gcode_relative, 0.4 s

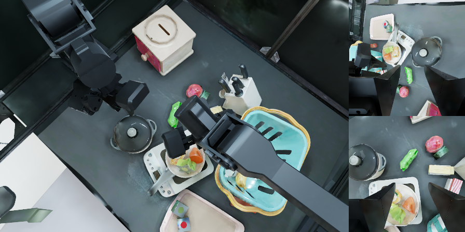R 19 27 140, 10 38 -92, 89 -45 -9, 58. L -69 178 217, -14 -50 -86, -26 85 -45, 42. Camera -103 -4 735, 19 15 -97, 66 -75 1

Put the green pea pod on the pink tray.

T1 G91 G1 X10.1 Y37.7 Z-42.1 A-1.9 B1.1 C-6.9 S58.8
T2 G91 G1 X-17.1 Y7.0 Z17.4 A-3.5 B-0.3 C-4.0 S42.6
